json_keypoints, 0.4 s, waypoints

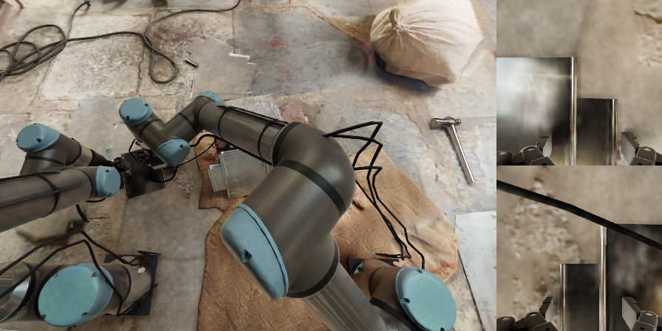R 400 315 7, -4 9 -100, -32 94 9, 78. L 345 480 8, 3 -10 -99, -32 94 -11, 78. Camera 75 -1 780, 38 1 -93, 1 -100 -1
{"right": {"points": [404.1, 304.3, 126.8, 415.3, 268.7, 2.7, 383.8, 360.8, 11.9]}, "left": {"points": [340.5, 492.5, 127.1, 328.9, 526.3, 2.6, 360.2, 434.3, 13.0]}}

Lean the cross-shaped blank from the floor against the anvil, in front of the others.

{"right": {"points": [402.4, 308.0, 125.8, 413.4, 272.4, 1.7, 382.5, 364.5, 10.9]}, "left": {"points": [341.6, 487.2, 127.1, 329.9, 521.9, 2.9, 360.5, 429.8, 12.5]}}
